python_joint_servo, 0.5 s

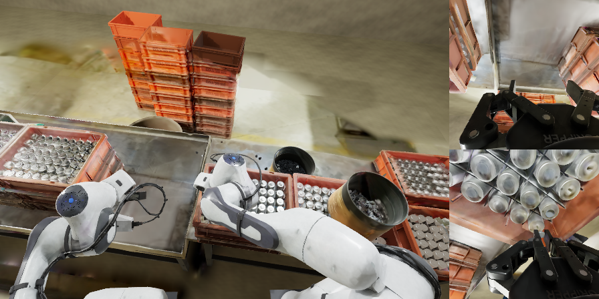R joints 25 -15 18 -135 26 123 -86, 307 76 258, -13 28 -95, -92 -40 1, 14. L joints 1 -64 8 -161 6 127 3, 348 359 362, 49 0 -87, 1 100 1, 88. Camera -42 33 1126, 62 -3 -78, -2 -100 3
right.servo_j([0.434, -0.260, 0.314, -2.351, 0.455, 2.149, -1.496])
right.gripper.move(0.014)
left.servo_j([0.016, -1.121, 0.145, -2.815, 0.110, 2.211, 0.059])
left.gripper.move(0.088)

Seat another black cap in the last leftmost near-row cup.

right.servo_j([0.435, -0.230, 0.321, -2.353, 0.459, 2.183, -1.504])
right.gripper.move(0.000)
